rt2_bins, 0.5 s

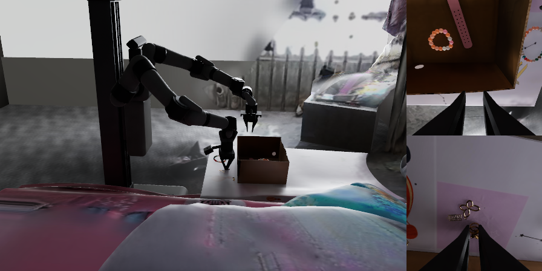R 417 -56 15, -1 1 -100, -17 98 1, 11. L 526 88 159, -2 -1 -100, -100 1 2, 20. Camera 485 -1816 819, -10 93 -34, 99 10 0

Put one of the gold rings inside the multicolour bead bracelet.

0 128 128 144 128 128 128 229 50 204 131 128 128 128 195
